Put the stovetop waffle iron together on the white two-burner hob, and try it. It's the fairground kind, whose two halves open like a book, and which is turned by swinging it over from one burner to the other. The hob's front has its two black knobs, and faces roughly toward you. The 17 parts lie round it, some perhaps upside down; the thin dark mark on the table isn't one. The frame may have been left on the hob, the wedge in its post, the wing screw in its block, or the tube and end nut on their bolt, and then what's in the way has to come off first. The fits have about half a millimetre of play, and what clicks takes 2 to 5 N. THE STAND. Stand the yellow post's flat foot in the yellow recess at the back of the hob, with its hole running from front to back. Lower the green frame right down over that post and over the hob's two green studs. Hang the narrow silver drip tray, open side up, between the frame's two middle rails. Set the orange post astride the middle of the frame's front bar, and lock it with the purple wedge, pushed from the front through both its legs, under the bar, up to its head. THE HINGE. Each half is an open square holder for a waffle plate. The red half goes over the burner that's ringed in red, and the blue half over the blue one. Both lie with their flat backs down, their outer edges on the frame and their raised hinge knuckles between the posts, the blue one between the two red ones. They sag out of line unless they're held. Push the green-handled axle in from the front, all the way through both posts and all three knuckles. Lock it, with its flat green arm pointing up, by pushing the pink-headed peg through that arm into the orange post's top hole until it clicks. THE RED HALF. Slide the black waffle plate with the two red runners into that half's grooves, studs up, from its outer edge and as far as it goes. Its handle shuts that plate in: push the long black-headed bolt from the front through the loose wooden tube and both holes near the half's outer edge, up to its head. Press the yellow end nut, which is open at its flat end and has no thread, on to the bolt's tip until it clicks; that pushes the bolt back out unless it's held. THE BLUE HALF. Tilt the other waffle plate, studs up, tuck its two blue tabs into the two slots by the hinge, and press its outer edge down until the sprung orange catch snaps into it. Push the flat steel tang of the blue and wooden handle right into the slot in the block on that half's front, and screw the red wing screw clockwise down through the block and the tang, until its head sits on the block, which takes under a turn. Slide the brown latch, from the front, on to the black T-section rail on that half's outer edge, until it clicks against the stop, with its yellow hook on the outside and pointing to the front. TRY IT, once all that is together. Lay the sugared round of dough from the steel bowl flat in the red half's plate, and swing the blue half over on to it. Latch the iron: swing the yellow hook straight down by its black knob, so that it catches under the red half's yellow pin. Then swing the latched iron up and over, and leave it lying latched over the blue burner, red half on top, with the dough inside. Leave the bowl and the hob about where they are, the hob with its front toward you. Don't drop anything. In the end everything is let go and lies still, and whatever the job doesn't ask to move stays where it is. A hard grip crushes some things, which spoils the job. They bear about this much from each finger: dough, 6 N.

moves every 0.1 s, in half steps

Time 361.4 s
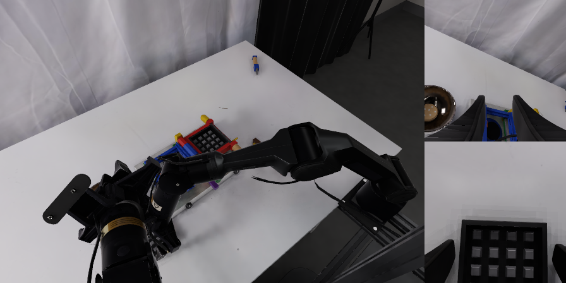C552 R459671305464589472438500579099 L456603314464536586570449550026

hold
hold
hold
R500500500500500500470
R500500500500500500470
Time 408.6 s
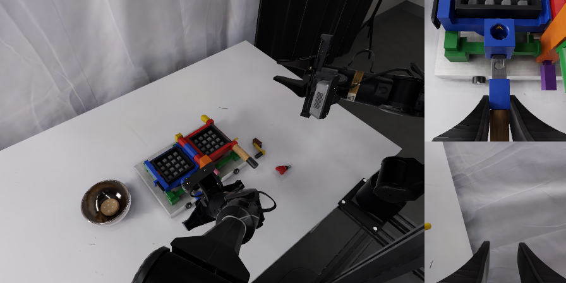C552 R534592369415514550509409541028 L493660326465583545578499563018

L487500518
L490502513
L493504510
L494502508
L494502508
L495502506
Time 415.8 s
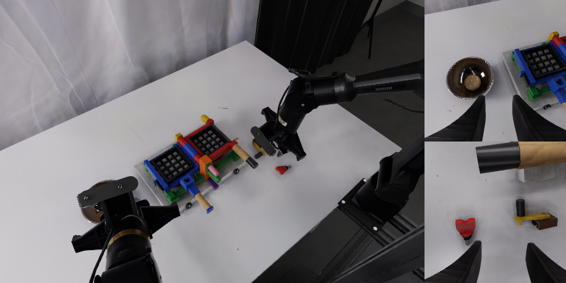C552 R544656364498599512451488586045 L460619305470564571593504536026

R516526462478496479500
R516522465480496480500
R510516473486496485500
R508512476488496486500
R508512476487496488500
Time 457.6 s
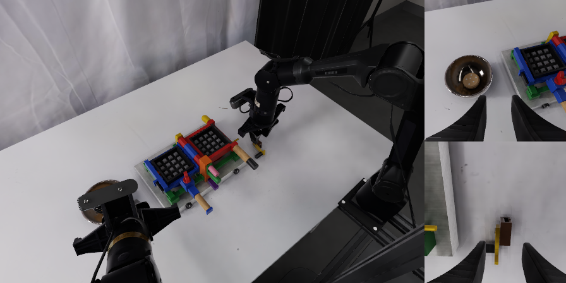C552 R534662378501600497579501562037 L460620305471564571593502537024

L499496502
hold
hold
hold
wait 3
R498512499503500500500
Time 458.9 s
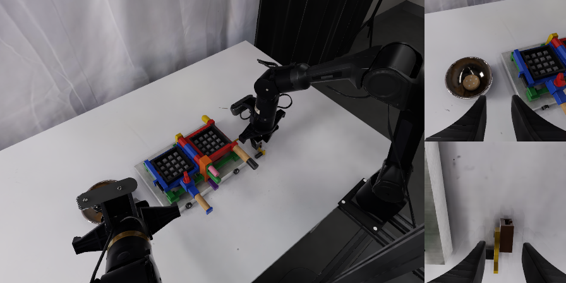C552 R535668377502600496579500561037 L460619305470563571593502537024

R495518504
R495520504
R495522504
R496522502
R496520502
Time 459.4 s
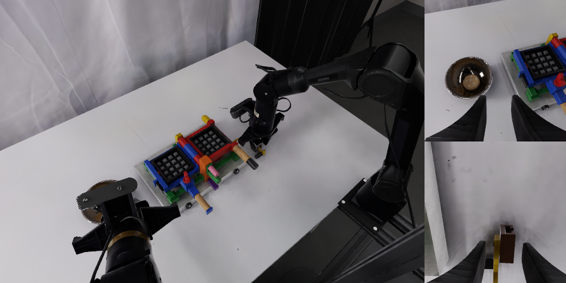C552 R535671377502600497579500561037 L460619305470563571593502537024

R496514502
R495508504
R495504504
R496504502
R496504502
R496504502
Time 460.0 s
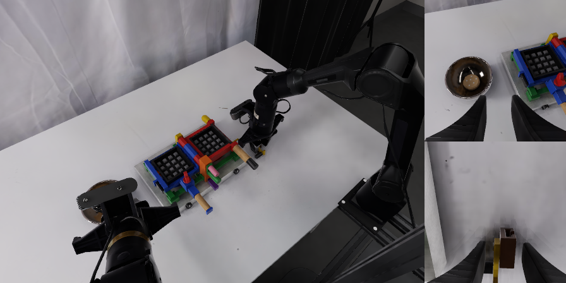C552 R535672377502600497579500562037 L460619305470563571593502537024

R496502502
hold
hold
hold
hold
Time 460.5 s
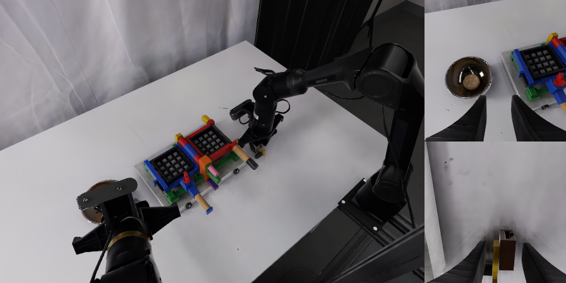C552 R535673378503600498579499562037 L460619305470563571593502537024

R498500499500500500470
R498500499500500500470
R498500499500500500484
R498500499502500501489
R500500500502500501489
R500500500500500500489
R500484500
R502466501
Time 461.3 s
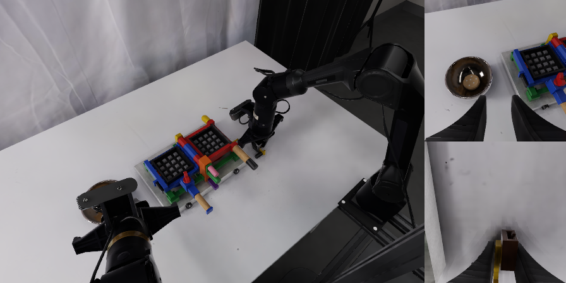C552 R535673377503600498579499562019 L460619305470563571593502537024

R503452502
R500440503
R502452504
R505468504
R506480502
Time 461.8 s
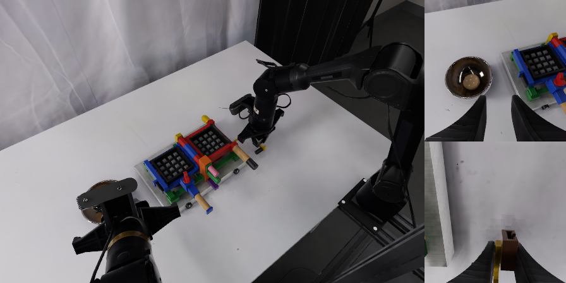C552 R534667377502600499578499562019 L460619305470563571593502537024

R505484504
R505484504
R502486504
R502490501
R502496501
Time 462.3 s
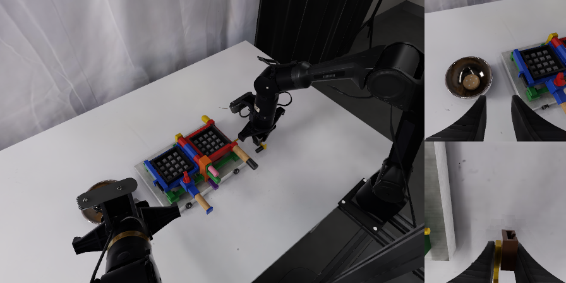C552 R535665377502600499578499562019 L460619305470563571593502537024

hold
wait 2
R488476503506508505490 L515494524506508502495
R472450504513512510490 L528488546512518501495
R458432506518518516490 L541476566519526504500
R450428503520520520490 L547470578522528507500
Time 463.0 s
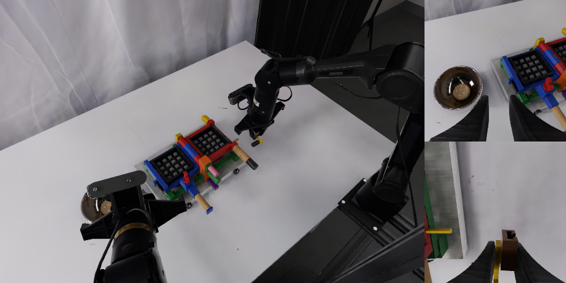C552 R530657379496600505583500556019 L464618311476560577596503528020

R457438500518520519490 L543472572524526505500
R458444499518520519490 L546470572524524505500
R460446497517520520490 L548470573525524506500
R460448497516518522490 L549468572525522506500
R455448496515518526490 L550468570527518508500
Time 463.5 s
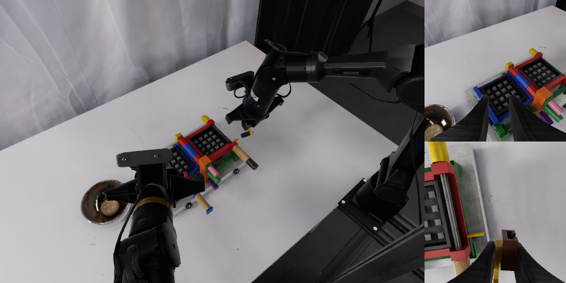C552 R524647378487598516589504545019 L473615324488550586599504512020

R452448497516518529490 L553468570528518509500
R452448494516518529490 L551468568528516509500
R452446491513516530490 L554470568529512512500
R451444488512516531490 L556472569531510516500
R451446488509514532490 L554474565530506517500
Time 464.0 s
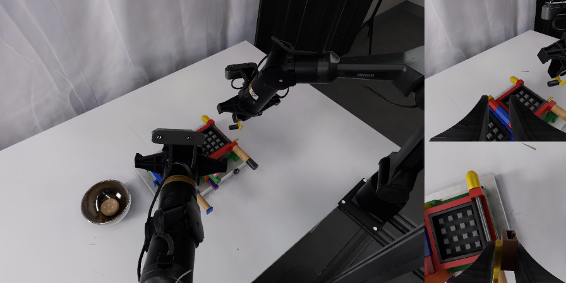C552 R516637376472592528593518533019 L486610339497532595599513499020

R449440482507516538490 L555484564528500523500
R445434476506516542490 L558490559528494529500
R456446482505512534490 L540494543522492524500
R458448479503510532490 L530500527516486525500
R461450476503508532490 L527504518514486525500
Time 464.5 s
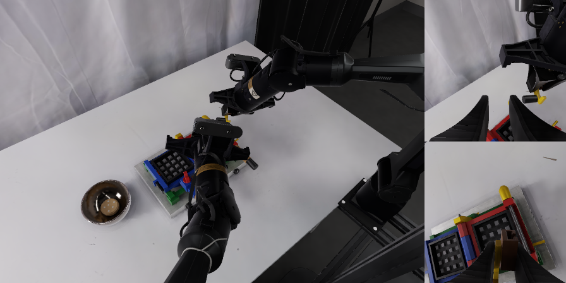C552 R508626372457583535590537524019 L497610349492518598596529503020

R461446476502508534490 L525508514512484527500
R470462483502504524490 L512504507508488516500
R476472485500502520490 L509504502506488515500
R479476484500502517490 L508504499505488516500
R480474483500500517490 L511508498506488519500
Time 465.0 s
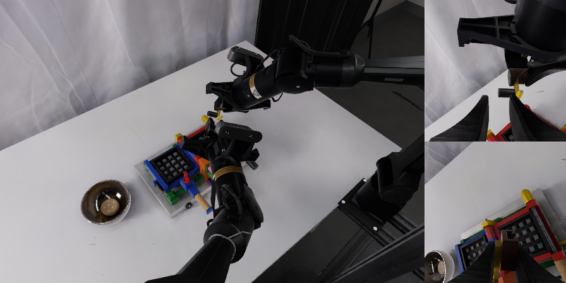C552 R503619369447576537584550519019 L501613350483513598590542510020

R482476484499500514490 L510508497505488516500
R484480485500500513490 L507506498505490514500
R486486489500498510490 L506504495503490512500
R488490493502498507490 L505506494502490514500
R491494496504496505490 L506506492502488517500
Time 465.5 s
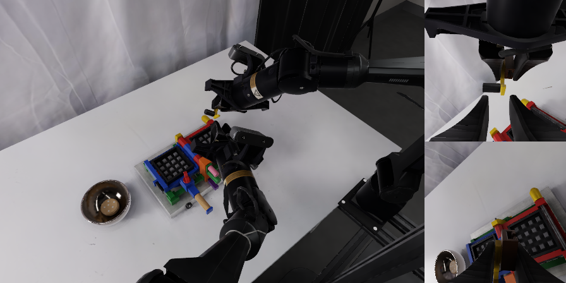C552 R502617367443573537582554517019 L504615350477510597584552515020

R492494497 L504506491502490514500
R492496497 L500502493503492510500
R494498495 L498498496502494504500
R495500496 L497496498
R497500498 L497496498
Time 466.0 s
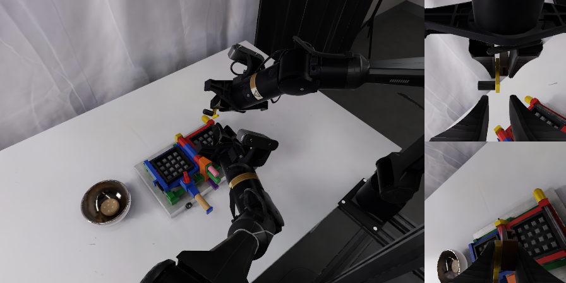C552 R501616367442572537581556519019 L504616350474509596581556517020

L498498496
L498498496
L497498498
hold
hold
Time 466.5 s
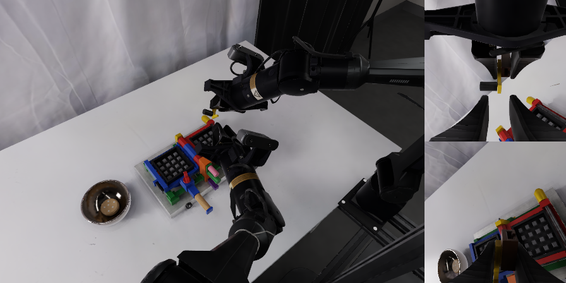C552 R501616367441572537581556519019 L504615349473508596581556519020

hold
hold
L496504515502500501500
L492506527
L492502531503502502500
L492498531
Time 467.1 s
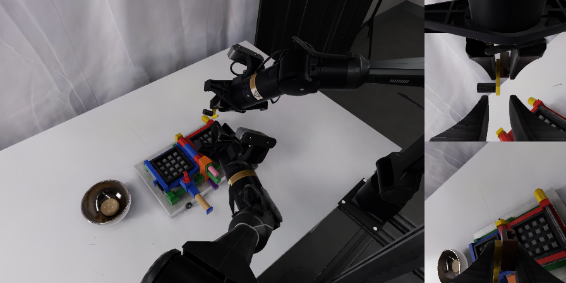C552 R501616367441572537581556519019 L503617352472507596580557519020

L496498529
L497500528
L498500519
L500502517
L498502519
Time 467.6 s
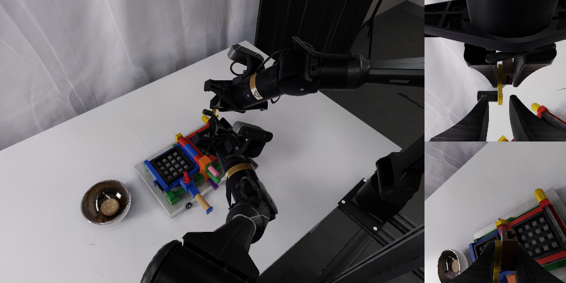C552 R501616367441572537581556520019 L502616356472505596579557520020

L499502522
L496502522
L498502516
L500502510
L502502507
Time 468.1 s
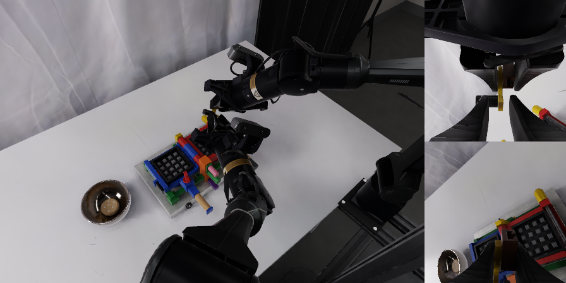C552 R501616367441572537581556520019 L501617358472506596580557520020

L504500505
L502500504
hold
hold
hold
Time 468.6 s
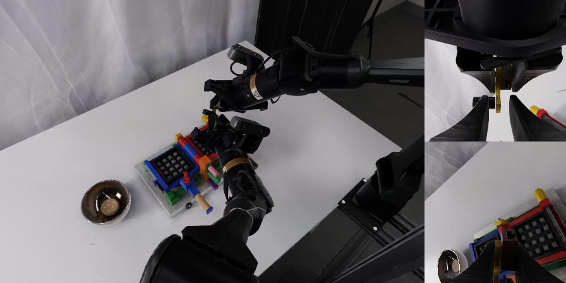C552 R501616367441572537581556520019 L502617359473507596580557518020

hold
L500498500501500498481
L500498500501500498481
L500500500500500500494
hold
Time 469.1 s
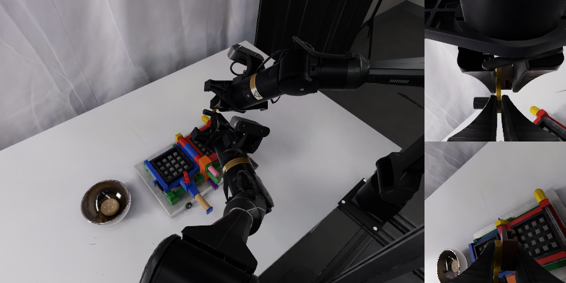C552 R501616367441572537581556520019 L502617359473506596580557518004

R500500500499502502514
R500500500499502502510
R500500500497502500506
hold
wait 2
R512484491
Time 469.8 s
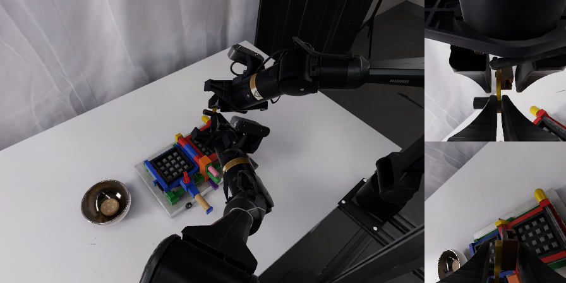C552 R501616367441572537581556519028 L502617359473506596580556518004

R525470484500500500500
R541454486505496496500 L486504485497494490498
R549446492509490494500 L473508470495488484498
R558450499517480490500 L457516450490480473497
R565458504522470487500 L447524438489476464498
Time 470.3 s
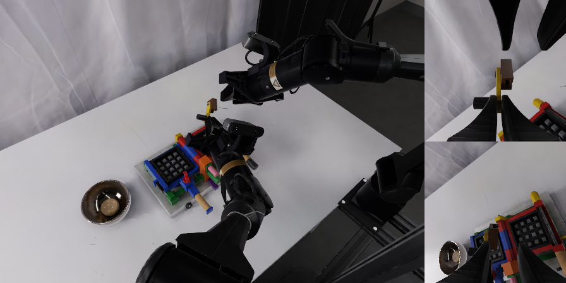C552 R509606364440570537580553529028 L497618355467511594583550523004

R570478507528466486500 L448532429487474460497
R571500506529466484500 L451536426486476459497
R569518504531466486500 L456542425486476459497
R565520504532466487500 L459546424486476459497
R560524503534466488500 L465552424487476460497
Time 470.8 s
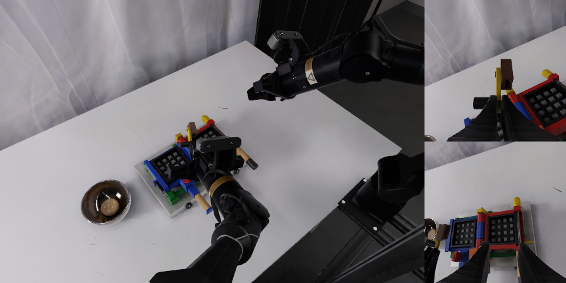C552 R524606365437569537574536557028 L488624342457529585589529535004

R560528500536466489500 L469558422487476460497
R539520502525478494500 L479544444492484471497
R536522499524480495500 L481548446492484474497
R540524500525478494500 L482554441492482471497
R534522501522482494500 L484548448492486474497
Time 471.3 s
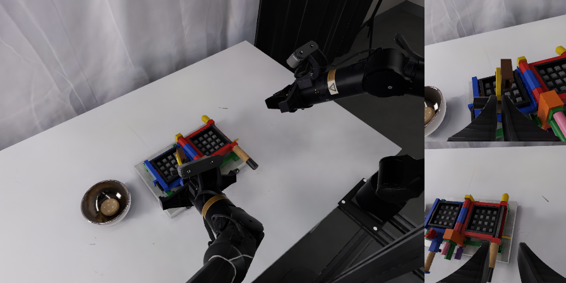C552 R534611365435566538563519575028 L483632330453542578588514546004

R533524500522482494500 L484558448492484477497
R533526500524484495500 L484566448494484478497
R536528499525482494500 L482572447494482478497
R533526500524484495500 L481576448493484482497
R527522500521486496500 L484576455492486487497
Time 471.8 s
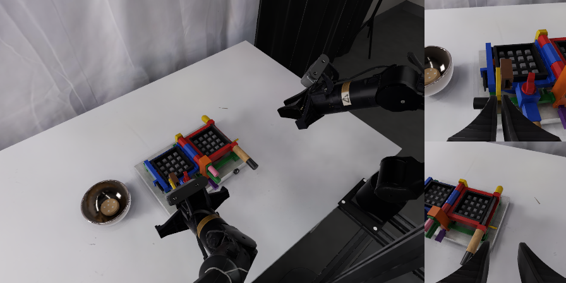C552 R542617364433563540554504584028 L480644321451551571583502556004

R523518500517490498500 L486570459494488491497
R514514501511494498500 L492550471495494494497
R507508500506498499500 L490540477496494495497
R500502503 L487534480497496498497
L487534480497496498497
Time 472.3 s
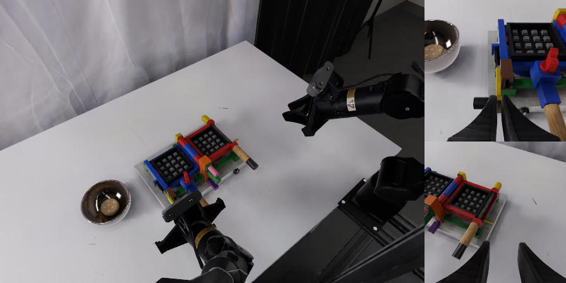C552 R544619364433562541551498586028 L478652318450554568580499560004

L487532480497496498497
L488524483
L486518492
L486514499
L485512504
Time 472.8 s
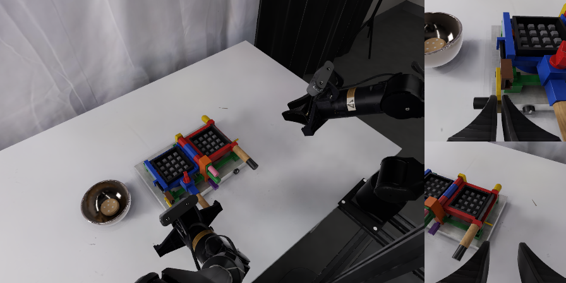C552 R544619364432561541551498586028 L476655317450555567579498561004

L485512506
L489508504
L495506504
L497504500
L498504499
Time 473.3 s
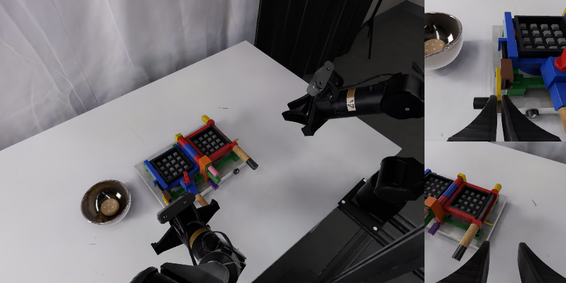C552 R544619364432561541551498586028 L475656318450555566579499561004

L497504498
L497504498
L498504496
L500504497
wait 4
L501498498
L501498498503502502497
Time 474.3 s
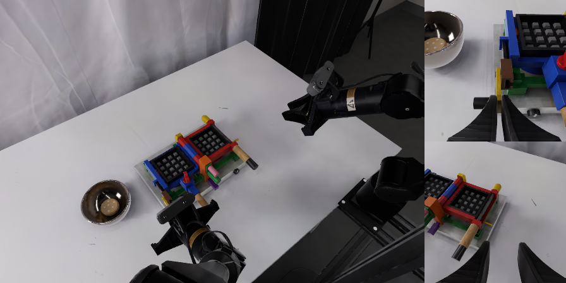C552 R544619364432561541551498586028 L475656318450556566579499561004

hold
hold
L498496496
L497496498
hold
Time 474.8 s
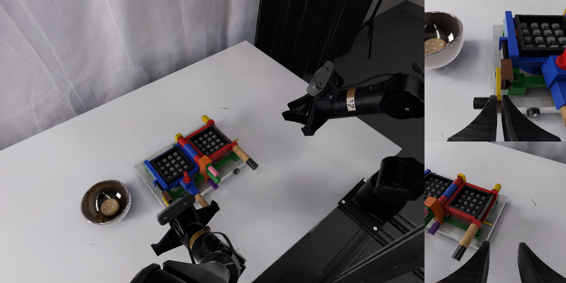C552 R544619364432561541551498586028 L475656318450555567579499561004

hold
hold
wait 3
L498500503
L496500505
L494502508
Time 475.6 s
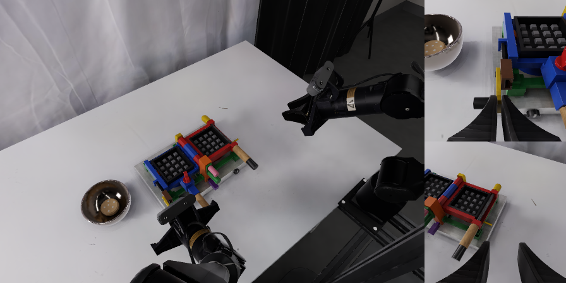C552 R544619364432561541551498586028 L475656318450554568580499560004

L493502510
L493504510
L494504511
L496504512
L496504515502498497497
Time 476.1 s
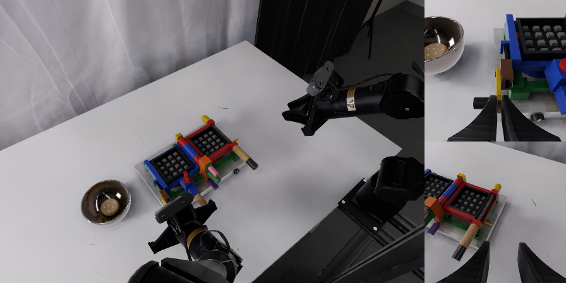C552 R544619364432561541551498586028 L473656319449554567580500560004

L495504516
L497504518504498498497
L495502516
L495502516506498499497
L498502513
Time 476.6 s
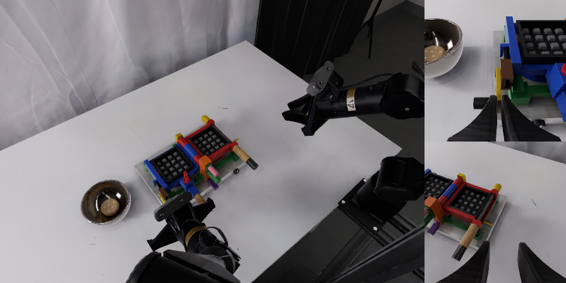C552 R544619364432561541551498586028 L472657321449552568580500560004

L499502512
L501500508
L501500508
L501500508
L501500508
L501500506
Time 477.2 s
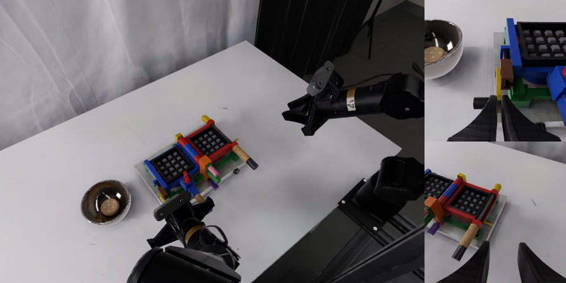C552 R544619364432561541551498586028 L472657321448552568580499561004

L502500504
L502500504
L503500502
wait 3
L498502506
L494502508
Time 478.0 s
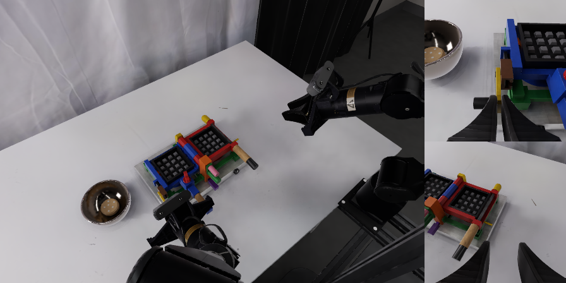C552 R544619364432561541551498586028 L472657322448552568579498561004

L493502512502502501497
L490502513
L490502513503502502497
L490502513
L490502513
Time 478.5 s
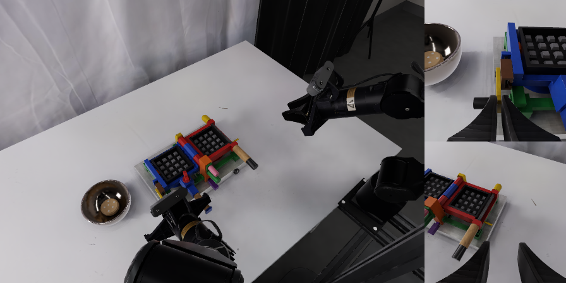C552 R544619364432561541551498586028 L470657324448550569579498561004

L489500514503502502497
L489502514
L490502513
L493502510
L495502506
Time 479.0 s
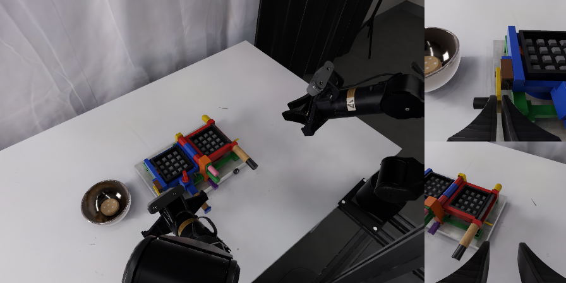C552 R544619364432561541551498586028 L468657326449550570580498560004

L497502508
L498500506
L498500506
L498500506
L498502506
L498502506
L498500506
L498500506
L498502506
L498502506
L498502506
L502500501
L507500498
L506500499502500501514
L501500498502500501509
L501500498502500501505
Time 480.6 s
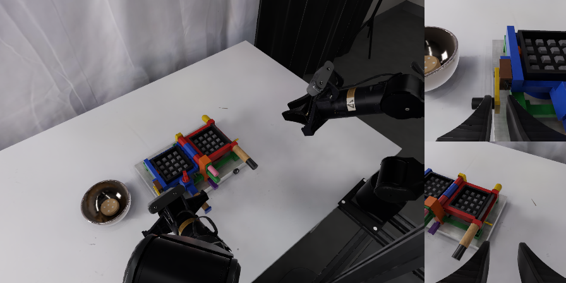C552 R544619364432561541551498586028 L469657326449549570580497560013

hold
L498500496
L498500496
L498500496
L508490483
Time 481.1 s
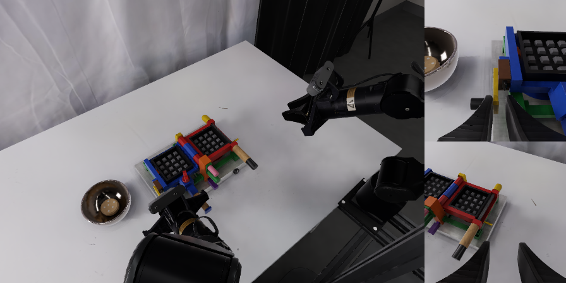C552 R544619364432561541551498586028 L469657326449549571580497560013

L518480469
R490514493501492488472 L518460463498498503540
R481530486501486478472 L511440466499496504540
R474540481503480470486 L510430490501500498526
R471544478504480465500 L513426512503504490506
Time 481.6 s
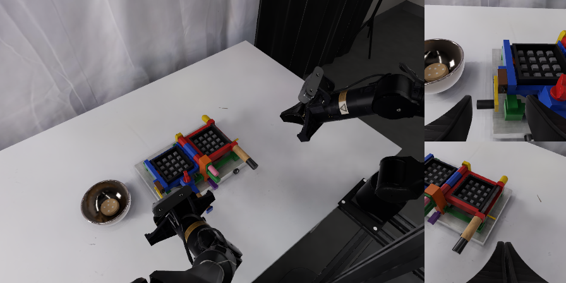C552 R542622363435566538545493589000 L472649322448547571580498560052

R476536482504484471500 L516440525505508486500
R478534483507484470500 L526452542508514479500
R476536482510484467500 L531460556512518474500
R479530484509484472500 L532466554511518476500
R478532483512484471500 L536466562512522474500
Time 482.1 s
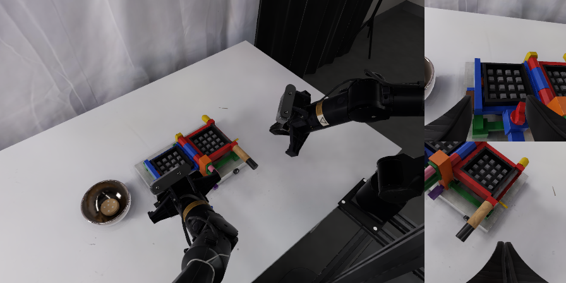C552 R536631359447578534530479593000 L478638332461548579584483552052

R474534481516482469500 L538464569512524471500
R479528484512486474500 L532470557509520474500
R476530485516486472500 L528478559503524472500
R472534481520482470500 L526488562497526470500
R464540475527478468500 L507502558484526468500
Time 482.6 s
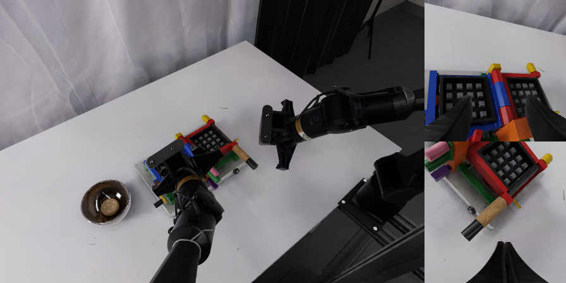C552 R531638355459583537511464593000 L482633345482549585585464538052

R462540474531476468500 L491516546473524470500
R459538472533478472500 L460530520462514477500
R456536472536478475500 L441538498456506482500
R469522482525486484500 L453530490466502489500
R472520481525486486500 L447528478468494493500
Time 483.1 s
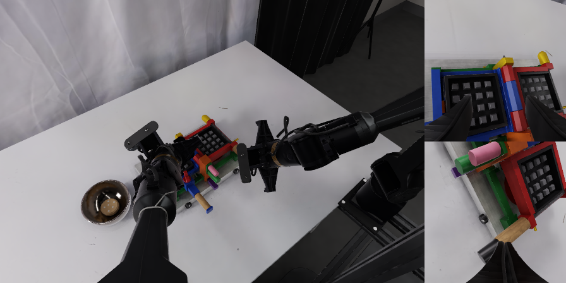C552 R522646349465581547488447584000 L474638348495568573582461541052

R470522477527484488500 L436526472468490499500
R472522477526486489500 L439522472470488500500
R467524470526484492500 L431520466472484501500
R464526468529482494500 L424518461470482503500
R466524469528482496500 L429516462472482501500
